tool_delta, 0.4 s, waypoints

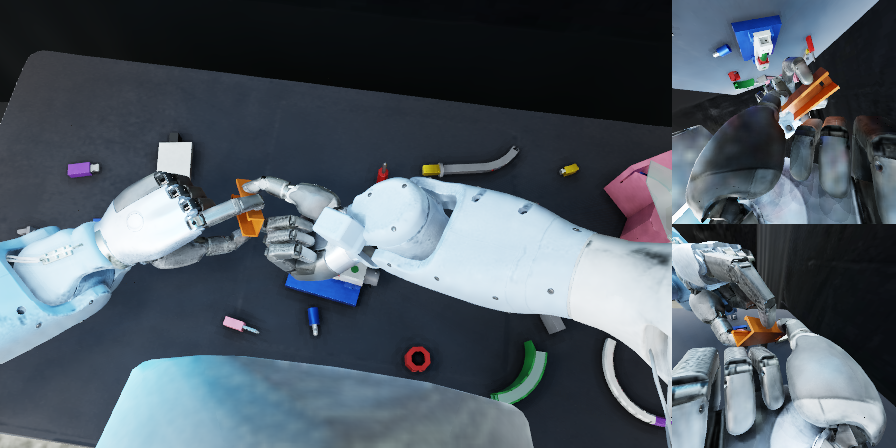R -116 629 253, -92 -21 33, 36 -79 50, 29, tips -53 -75 197, -50 -110 198, -27 -76 98, -7 -80 92, 11 -87 83. L -109 617 224, 77 54 34, 35 -80 48, 36, tips -49 74 198, -49 119 198, -22 76 100, -3 78 94, 16 85 83. Camera 773, 0 94 33, 100 0 0

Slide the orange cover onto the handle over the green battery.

R500500500500500500471t500500500 L500500495500500500505t499499500i500501500
